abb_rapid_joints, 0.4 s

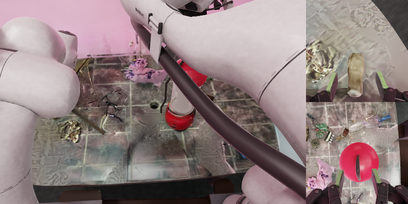R joints -47 -22 67 -105 1 90 109, 444 -139 430, 0 -34 -94, -100 -1 0, 56. L joints 148 -35 -145 -114 2 116 -140, 477 416 60, -46 34 -82, 61 80 0, 73. Camera 5 9 855, 51 -4 -86, -5 -100 1
T_ROB_R: MoveAbsJ [-46.7,-21.7,67.2,-104.8,1.1,89.8,109.2], vmax, fine, tool0;
T_ROB_R: g_MoveTo 56.0;
T_ROB_L: MoveAbsJ [148.0,-35.1,-145.5,-114.3,2.5,115.9,-140.2], vmax, fine, tool0;
T_ROB_L: g_MoveTo 73.2;

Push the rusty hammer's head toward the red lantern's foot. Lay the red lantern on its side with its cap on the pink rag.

T_ROB_R: MoveAbsJ [-46.4,-22.3,66.7,-106.5,1.6,91.3,108.9], vmax, fine, tool0;
T_ROB_R: g_MoveTo 51.1;
T_ROB_L: MoveAbsJ [148.2,-35.8,-145.7,-114.9,2.1,117.1,-140.3], vmax, fine, tool0;
T_ROB_L: g_MoveTo 64.9;
